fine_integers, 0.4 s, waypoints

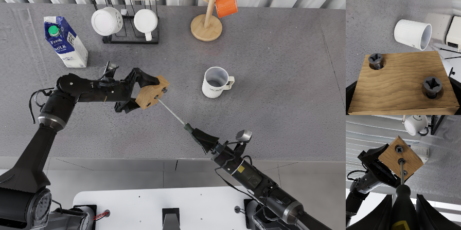R 221 -85 160, 68 73 -2, 11 -13 -99, 27. L 351 63 174, 20 -81 -55, 35 -47 81, 88. Camera 66 1 789, 33 -2 -94, -3 -100 1
22082,-8455,15965,-15687,4731,-7139,2712,35141,6259,17423,20956,5068,117,8816

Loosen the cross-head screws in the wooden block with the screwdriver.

22274,-8522,15968,-17681,-3598,-14877,0,34402,5213,17416,21060,4609,-120,4716
